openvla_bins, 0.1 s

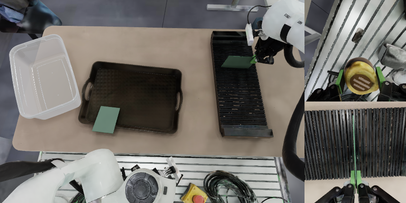R 412 -169 787, -14 34 93, 3 -94 34, 2. L -21 308 727, 0 36 93, 59 75 -30, 62. Camera 759, 0 -37 -93

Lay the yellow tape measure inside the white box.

127 128 128 128 131 126 0 128 126 121 128 128 128 69
